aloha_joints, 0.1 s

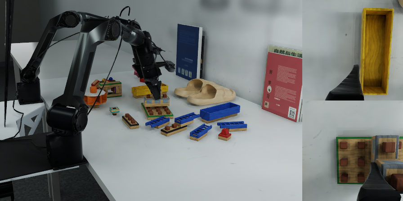R joints 36 121 -98 -15 60 59, 401 -62 70, 25 -9 -96, -29 -96 1, 31. L joints -20 121 -103 6 61 -26, 464 153 86, 27 1 -96, 4 -100 0, 70. Camera -200 -1169 451, 44 84 -30, 89 -46 1
[-0.344, 2.107, -1.800, 0.112, 1.068, -0.459, 0.70, 0.622, 2.119, -1.706, -0.258, 1.050, 1.031, 0.31]

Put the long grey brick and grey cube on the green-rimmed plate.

[-0.344, 2.107, -1.800, 0.112, 1.068, -0.459, 0.70, 0.623, 2.123, -1.698, -0.259, 1.039, 1.037, 0.00]
